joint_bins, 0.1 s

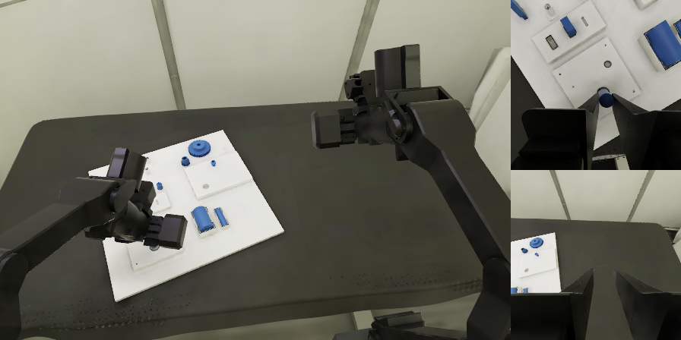R joints 0 69 73 -45 0 0, 347 -253 271, 76 -1 -65, -1 -100 0, 24. L joints -16 85 54 -41 0 0, 298 163 65, 30 -9 -95, -29 -96 0, 14. Camera -119 0 707, 66 -10 -75, -15 -99 0

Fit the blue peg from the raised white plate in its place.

128 128 128 128 128 128 71 128 128 127 129 128 128 28
